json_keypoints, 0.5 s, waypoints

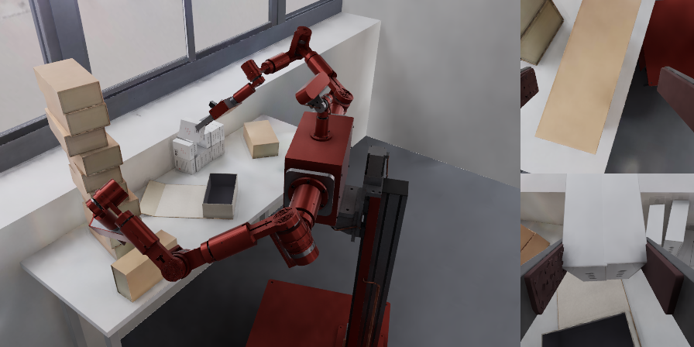R 575 -305 283, 75 17 -64, -3 -96 -29, 51. L 564 321 189, -4 -49 -87, -100 10 0, 94. Base. Head -12 41. Camera -125 1392 1293, 21 -80 -56, -97 -26 0
{"right": {"points": [485.4, -326.1, 360.2, 576.0, -271.4, 293.4, 573.9, -339.3, 272.7]}, "left": {"points": [569.6, 380.4, 293.4, 507.7, 326.4, 189.0, 621.0, 315.6, 189.4]}, "base": [0.0, 0.0, 0.000], "head": [-0.210, 0.720]}

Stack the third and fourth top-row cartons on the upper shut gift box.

{"right": {"points": [500.0, -179.5, 303.3, 560.5, -103.8, 230.8, 567.2, -130.3, 215.5]}, "left": {"points": [569.7, 380.3, 293.6, 507.7, 326.4, 189.2, 621.2, 315.4, 189.7]}, "head": [-0.207, 0.717]}
